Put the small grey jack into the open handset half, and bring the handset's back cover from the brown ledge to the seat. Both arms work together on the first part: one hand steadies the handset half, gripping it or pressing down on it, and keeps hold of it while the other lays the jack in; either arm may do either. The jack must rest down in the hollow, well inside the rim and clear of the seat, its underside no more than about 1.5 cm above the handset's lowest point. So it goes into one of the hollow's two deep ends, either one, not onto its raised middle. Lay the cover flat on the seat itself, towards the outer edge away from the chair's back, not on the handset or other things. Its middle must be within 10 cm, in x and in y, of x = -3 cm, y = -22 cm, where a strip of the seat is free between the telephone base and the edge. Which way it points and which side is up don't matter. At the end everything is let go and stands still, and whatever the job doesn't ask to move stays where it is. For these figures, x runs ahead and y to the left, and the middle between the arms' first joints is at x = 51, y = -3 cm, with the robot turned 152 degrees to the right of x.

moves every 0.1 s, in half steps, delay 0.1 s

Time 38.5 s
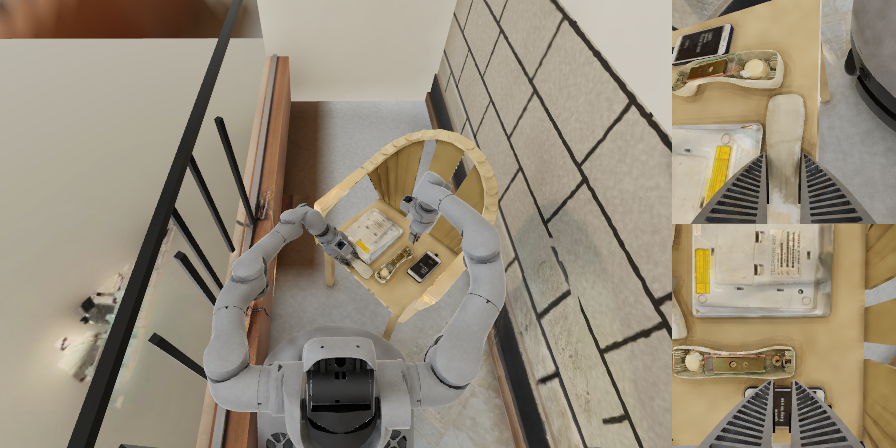C556 R577797432501600503573498568016e592697357 L520819423548588495437530428039e440712361

L500500500500500500512
hold
L502486499
L502474499
L504450507
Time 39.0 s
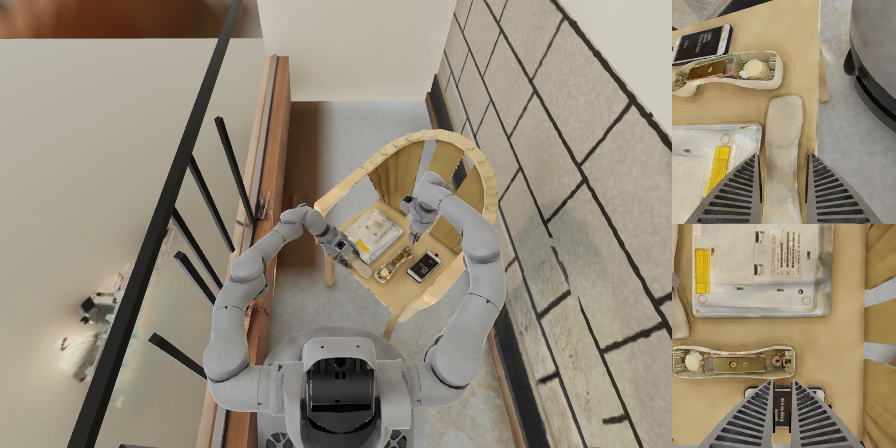C556 R577797432501600503573498568016e592697357 L520817422548588495437530428051e439711362

L505436511
L514424521
L522422527
L520448519
L509480508
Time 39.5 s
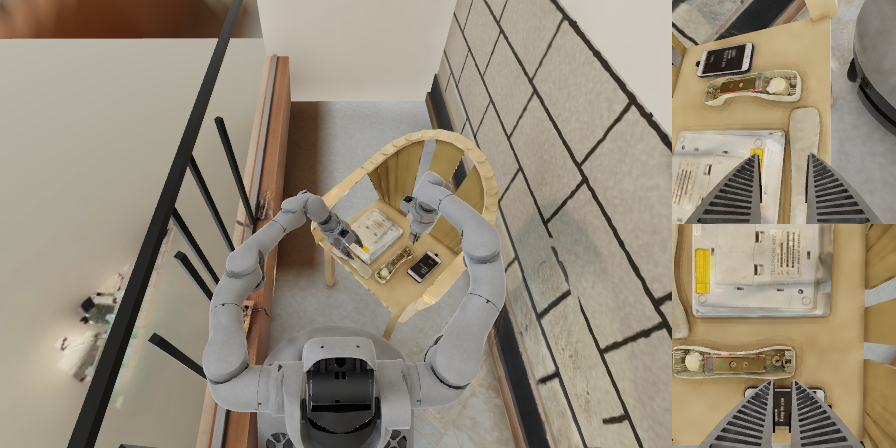C556 R577797432501600503573498568016e592697357 L524802426548588495437530428051e438705363

hold
hold
hold
hold
hold
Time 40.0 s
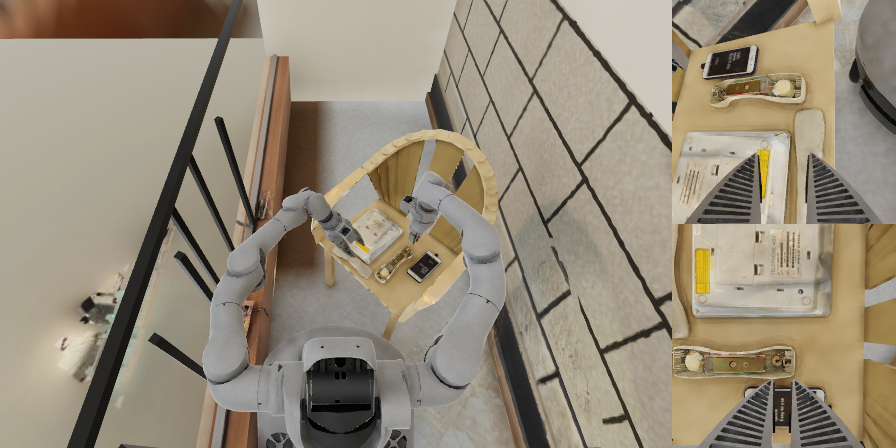C556 R577797432501600503573498568016e592697357 L524802426548588495437530428051e438705363

hold
hold
hold
hold
hold
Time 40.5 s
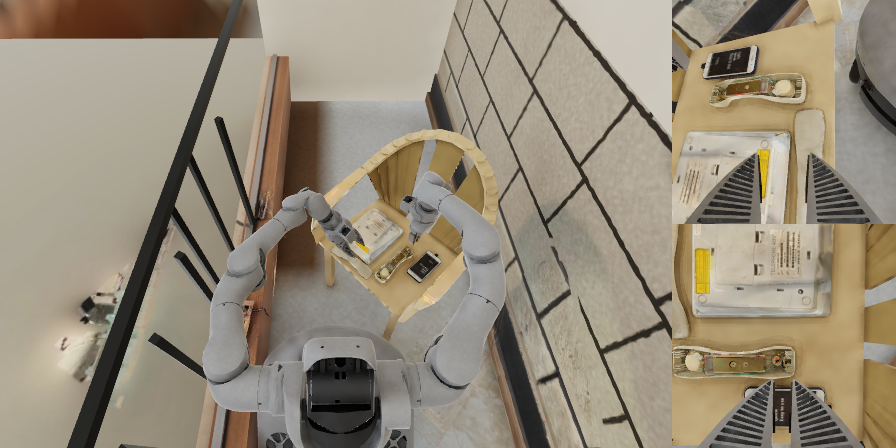C556 R577797432501600503573498568016e592697357 L523802426548588495437530428051e438705363

hold
hold
hold
hold
hold
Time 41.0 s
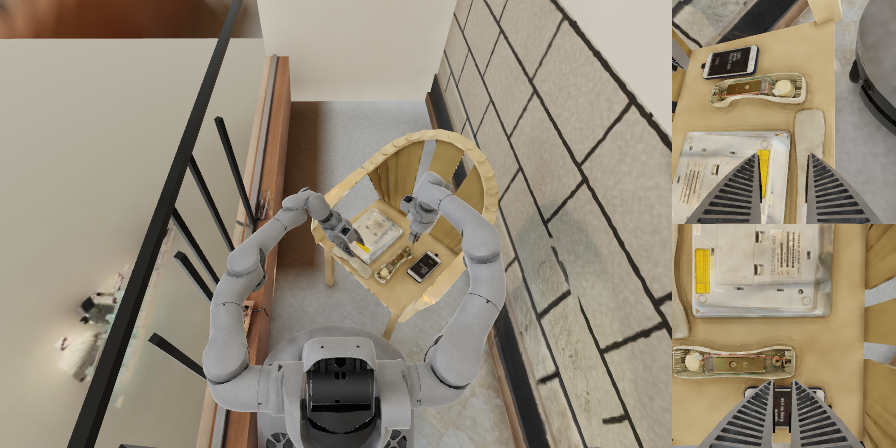C556 R577797432501600503573498568016e592697357 L523802426548588495437530428051e438705363

done
